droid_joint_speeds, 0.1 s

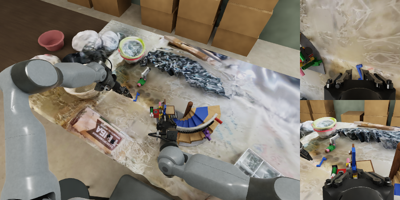R joints 24 60 -83 114 103 8 56, 544 77 136, 77 40 -50, 44 -90 -5, 12. L joints 125 55 -39 -70 39 -28 -30, 600 318 59, 25 -43 -87, 12 90 -41, 25. Camera 135 -39 949, 47 23 -85, 44 -90 0

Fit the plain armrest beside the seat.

[0.00, 0.00, 0.00, 0.00, 0.00, 0.00, 0.00, 1.00, 0.30, 0.44, 0.10, 0.68, 1.18, 0.33, -0.92, 0.73]
